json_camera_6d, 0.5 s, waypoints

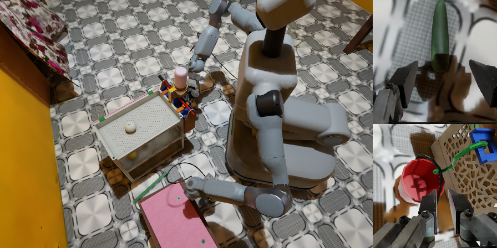R 1 -102 1429, -23 93 28, -81 -2 -58, 15. L 146 412 1227, 34 40 85, 66 54 -52, 60. Camera 1366, 0 -50 -87
{"right": {"position": [0.001, -0.102, 1.429], "rotation": [0.539, 0.355, -0.763, -0.811, -0.023, -0.584], "gripper": 0.015}, "left": {"position": [0.146, 0.412, 1.227], "rotation": [0.669, -0.739, 0.081, 0.662, 0.543, -0.516], "gripper": 0.060}}

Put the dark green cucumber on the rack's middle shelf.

{"right": {"position": [0.001, -0.102, 1.429], "rotation": [0.539, 0.357, -0.763, -0.812, -0.023, -0.584], "gripper": 0.016}, "left": {"position": [0.154, 0.422, 1.252], "rotation": [0.679, -0.731, 0.069, 0.648, 0.552, -0.525], "gripper": 0.060}}
